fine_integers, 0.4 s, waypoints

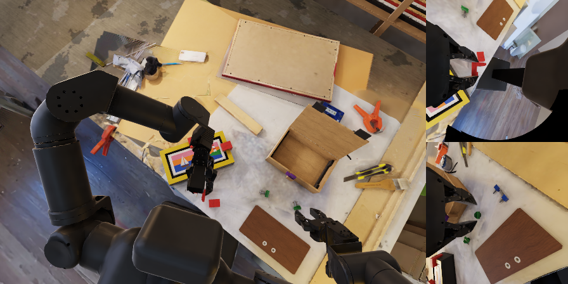R 275 -367 56, 34 18 -92, -47 88 0, 49. L 211 23 116, -50 -11 -86, -22 98 0, 42. Camera 158 -38 957, 27 9 -96, 36 -93 1
27544,-36721,5565,-6668,26682,1340,4933,21101,2324,11622,2905,-25923,739,4206

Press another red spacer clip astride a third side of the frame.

27523,-36724,5566,-6646,26692,1351,4818,28665,3591,12544,7675,-25390,2150,0
